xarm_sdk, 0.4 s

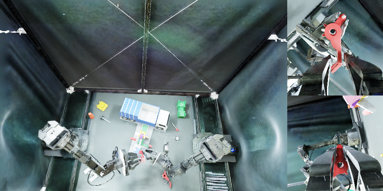R -53 -8 189, 56 83 -4, -17 6 -98, 11. L -108 -3 235, 39 -89 -25, 73 13 67, 23. Camera -218 11 1257, 44 -2 -90, 3 -100 3
right.set_servo_cartesian([-52.8, -8.2, 188.9, -92.4, 10.0, -34.5])
right.set_gripper_position(144)
left.set_servo_cartesian([-107.5, -2.9, 235.0, 110.8, 44.1, 38.5])
left.set_gripper_position(308)

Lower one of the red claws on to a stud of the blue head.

right.set_servo_cartesian([-52.8, -8.2, 188.8, -92.5, 10.1, -34.5])
right.set_gripper_position(0)
left.set_servo_cartesian([-102.9, -6.5, 234.8, 111.0, 44.7, 39.2])
left.set_gripper_position(303)
